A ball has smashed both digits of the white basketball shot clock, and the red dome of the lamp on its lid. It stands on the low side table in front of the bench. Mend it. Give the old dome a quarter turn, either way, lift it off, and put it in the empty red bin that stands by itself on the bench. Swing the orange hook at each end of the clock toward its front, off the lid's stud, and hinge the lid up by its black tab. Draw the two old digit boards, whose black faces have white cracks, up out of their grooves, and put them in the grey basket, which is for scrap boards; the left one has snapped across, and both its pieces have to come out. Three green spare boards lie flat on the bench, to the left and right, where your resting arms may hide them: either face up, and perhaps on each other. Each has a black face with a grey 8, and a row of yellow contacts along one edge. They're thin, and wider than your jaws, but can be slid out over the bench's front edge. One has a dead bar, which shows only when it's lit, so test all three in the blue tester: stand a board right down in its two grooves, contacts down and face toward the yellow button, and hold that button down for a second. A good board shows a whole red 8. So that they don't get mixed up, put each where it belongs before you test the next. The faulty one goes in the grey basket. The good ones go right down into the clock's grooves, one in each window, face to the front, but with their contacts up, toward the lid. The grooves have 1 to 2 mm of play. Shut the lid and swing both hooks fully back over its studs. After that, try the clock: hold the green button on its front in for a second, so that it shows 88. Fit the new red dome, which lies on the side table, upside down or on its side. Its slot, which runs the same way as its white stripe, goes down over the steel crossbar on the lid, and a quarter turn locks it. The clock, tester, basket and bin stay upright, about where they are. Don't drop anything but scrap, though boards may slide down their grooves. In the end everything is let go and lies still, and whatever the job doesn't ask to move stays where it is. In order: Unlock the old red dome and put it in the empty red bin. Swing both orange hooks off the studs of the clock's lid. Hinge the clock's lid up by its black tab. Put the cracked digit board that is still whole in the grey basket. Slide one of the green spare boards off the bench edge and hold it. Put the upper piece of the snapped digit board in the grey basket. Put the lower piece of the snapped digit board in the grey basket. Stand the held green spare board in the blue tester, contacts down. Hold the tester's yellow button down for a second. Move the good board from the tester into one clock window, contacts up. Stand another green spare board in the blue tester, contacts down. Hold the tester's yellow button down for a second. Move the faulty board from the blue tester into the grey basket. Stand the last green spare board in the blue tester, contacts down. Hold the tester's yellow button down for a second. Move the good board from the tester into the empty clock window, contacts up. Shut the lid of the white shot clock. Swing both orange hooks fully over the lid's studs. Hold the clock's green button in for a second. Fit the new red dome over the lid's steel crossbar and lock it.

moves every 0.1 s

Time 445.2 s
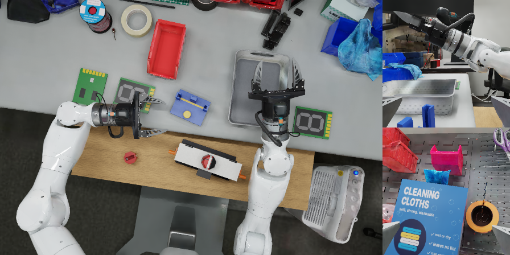C587 R554680304491455589599489505077e550739164 L481720270599489499500505400077e392703198

R498507492497492497460 L507501493501501509489
R497513483495485493460 L513501485503502519489
R501521471492477488465 L518497476506504529493
R499526463490471485485 L521496472507505536500
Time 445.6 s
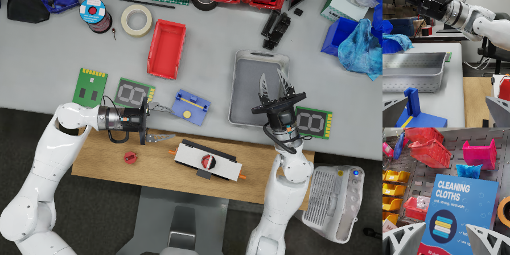C587 R550687295461466585592480534031e562737161 L488724262597522495494505400067e386695196

R505528458490470482495 L524492470509506537500
R506527457491470482500 L525491471510506537500
R509525455493471481500 L527492470509506537500
R509525452494471479500 L531490469509508536500
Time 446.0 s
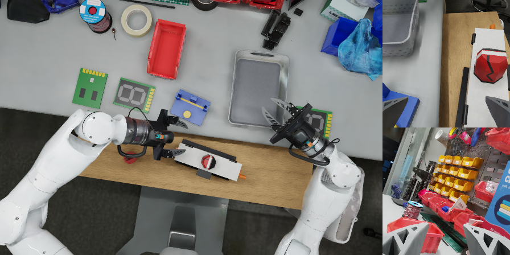C587 R551698275421491560559465573029e582725159 L495725251570571494485506401067e389680202

R509525449495473477500 L535489467508509536500
R509525448496475477500 L536490467508509537500
R507528447498480476500e549441477 L537490467508510537500
R507540445497485472500 L536491468508510536500e601412516
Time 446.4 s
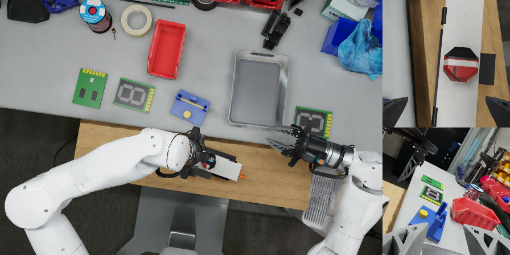C587 R554708253408522532520454587029e598704155 L506724238524597494474500404067e414661216

R499543443497493474500 L529492476507508528500e587422497
R496541444498500476500 L521491487508506520500
R494543446498507480500 L511495494504503510500
R492530462497506488500 L505498497502502503500
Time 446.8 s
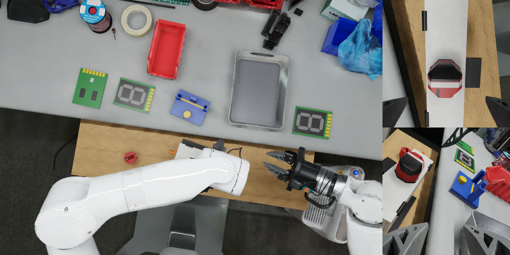C587 R554721236420547536510450586029e608680132 L512722232500600500468500405067e437641215

R489535461494506488500 Le504488493
R493526471497506492500 Le504486492
R492535458494512490500e478427479 L500498501
R494526471496511494500e483457482
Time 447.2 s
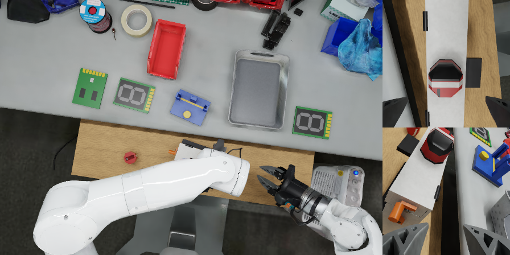C587 R552732224432558545515452586029e603650124 L512722232500600500468500405067e438638213

R490527462496515493500
R494525469498517493500 Le506485490
R489523465496513495500 Le507482488
R494512483498507498500 L500497503
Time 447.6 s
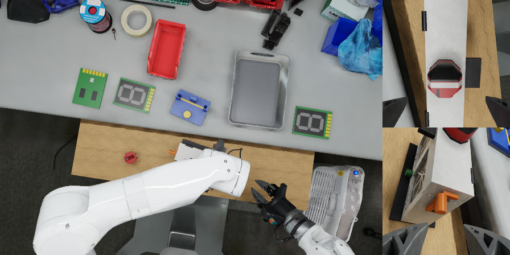C587 R550741214447565555528453584029e596638118 L512722232500600500467500406067e439635211

R496504493
hold
hold
hold
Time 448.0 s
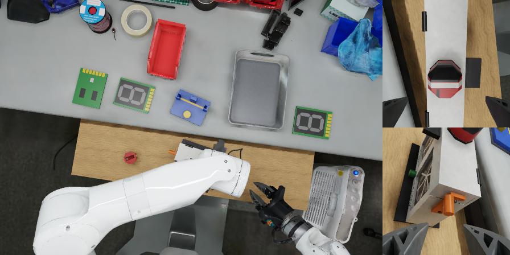C587 R549741213448565555529453583029e595637118 L512722232500600500467500406067e439634210

hold
hold
hold
hold
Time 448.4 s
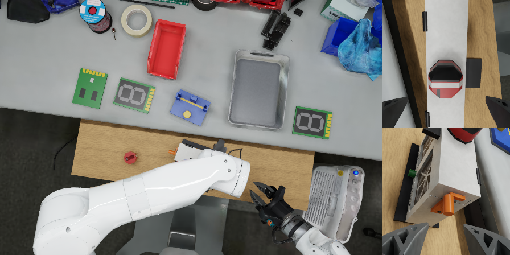C587 R549741213448565555529453583029e595637118 L513722232500600500467500405067e440634210

L500516501
L500531502
L499537497e505512507
L499534497e507507504
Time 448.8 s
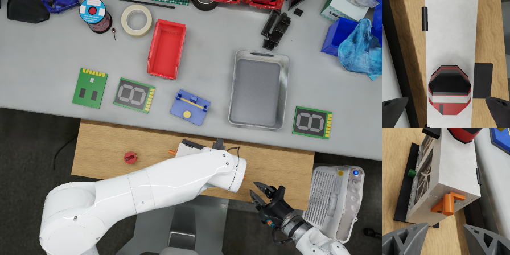C587 R549741213448565555529453583029e595637118 L513733234501600501468501405067e440638213

L499531498
L499531497
L498520495
L498508495e505499499
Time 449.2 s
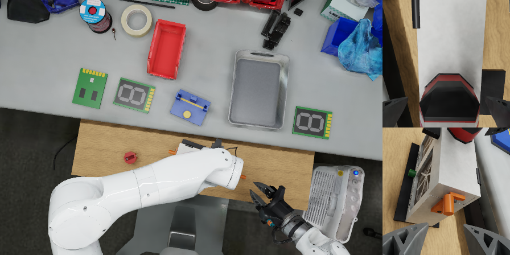C587 R549741213448565555529453583029e595637118 L513742233501600500467501405067e441641214

L500501498499500500460e504495497
L500500500500500501460
L500500500500500501460
L499500499500500500460
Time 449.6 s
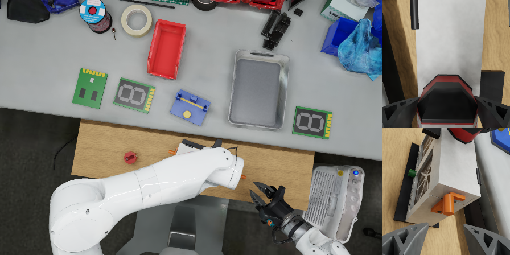C587 R549741213448565555529453583029e595637118 L513742233500600500467500405046e442640214

L500500499500500500460
L499500499499500500460
L500500500
hold
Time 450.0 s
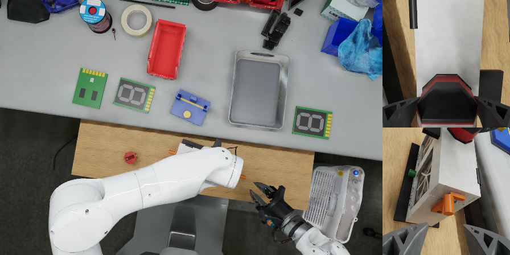C587 R549741213448565555529453583029e595637118 L513742233500600500467500405046e442640214

hold
hold
L500500500500515500490
L500500500500530500490
L499500500501535501490
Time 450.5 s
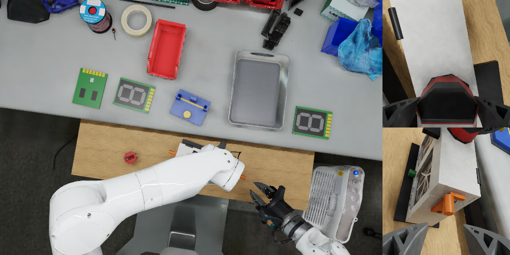C587 R549741213448565555529453583029e595637118 L513742233501600499442500418046e444638213

L499500501501535501490
L499500500501535501490
L499500500501534500490
L498500500500534500490
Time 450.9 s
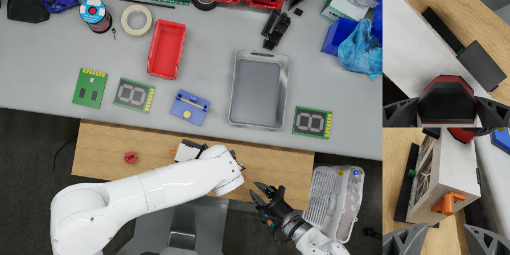C587 R549741213448565555529453583029e595637118 L513742233501600500409500458046e445637212

L498500500500535501490
L499500501500535501490
L500501500500535500490
L500501499500534500490
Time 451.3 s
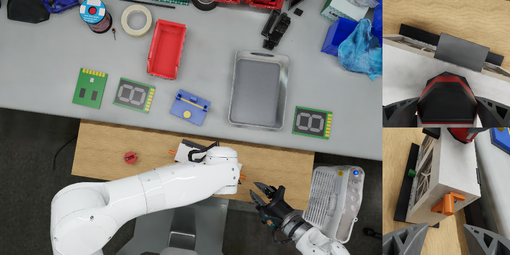C587 R549741213448565555529453583029e595637118 L513742233500600500400500510046e444638212

L500500499500534500490
L500500500500519499490
L500501500500504499490
L500494500
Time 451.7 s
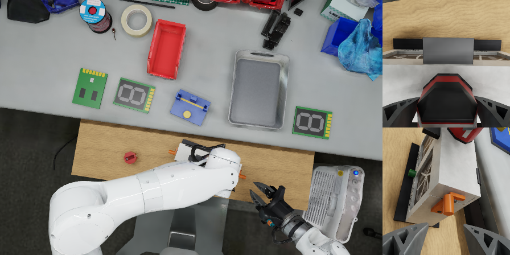C587 R549741213448565555529453583029e595637118 L513742233500600500405500532046e443638213

L500487500
L500482501
L501481501
L501488502
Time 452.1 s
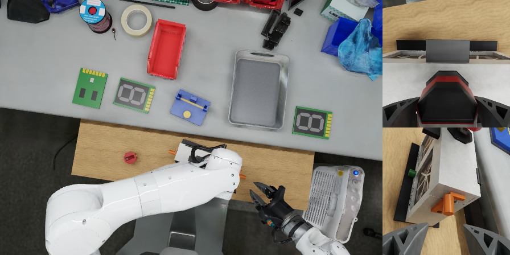C587 R549741213448565555529453583029e595637118 L513736232500600500405500532046e442636211

L501494502
L499498501
L500498501
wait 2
L494494518503491498490
L487489536505482495490
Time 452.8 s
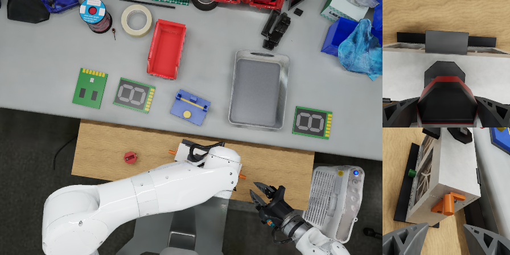C587 R549741213448565555529453583029e595637118 L511734237502600503403501524046e440636211

L479485554507473492490
L476483563508468491490
L474483567507467490490
L474484566506468489490
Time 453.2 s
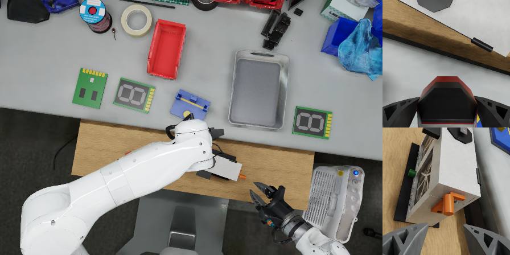C587 R549741213448565555529453583029e595637118 L503728262510598516403513482046e431636211

L472487566505467489490
L472490565505467489490
L472493565504468489490
L472495565504468489490
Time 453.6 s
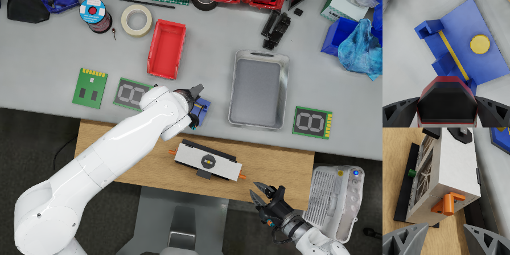C587 R549741213448565555529453583029e595637118 L492722288515594529425530442046e427639212

L471498566505467490490
L471500564505468490490
L473504563505469489490e510528515
L474507564506469489490e516533516
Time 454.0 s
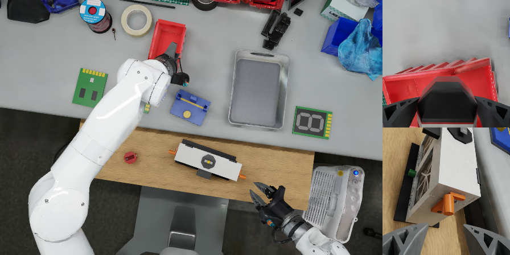C587 R549741213448565555529453583029e595637118 L480720316513589544465545418046e430648217

L483522550505478492490
L493535535503487495490
L502546521500494498490
L504549514
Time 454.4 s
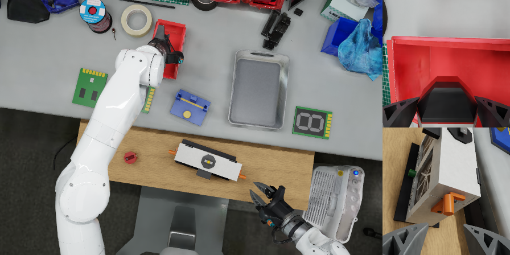C587 R549741213448565555529453583029e595637118 L475732330510586550483551416046e437660221

L507540505
L504528501
L502513500500501500514
L501506500500500500513
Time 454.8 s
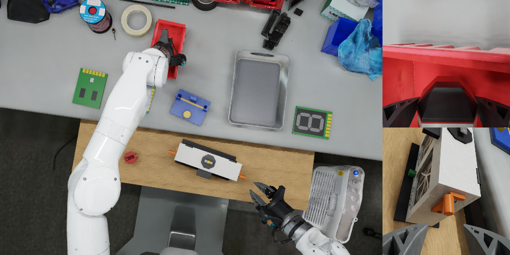C587 R549741213448565555529453583029e595637118 L477741331510587549483550415051e441666222

L500502500500500500511
hold
hold
hold
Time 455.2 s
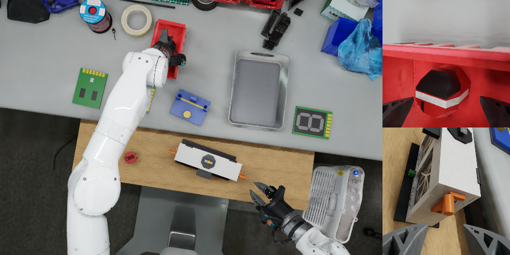C587 R549741213448565555529453583029e595637118 L477741331510587549483550415057e440665222

hold
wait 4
L499476494
L497453487
L495448479500502497500
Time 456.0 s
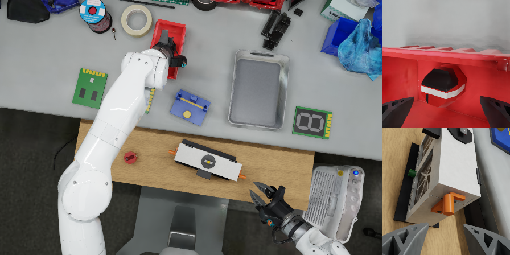C587 R549741213448565555529453583029e595637118 L478732326511587548482549415057e435659221

L494459470498503495500
L492486452495506490471
L493503441494509486471
L487515434493510484482
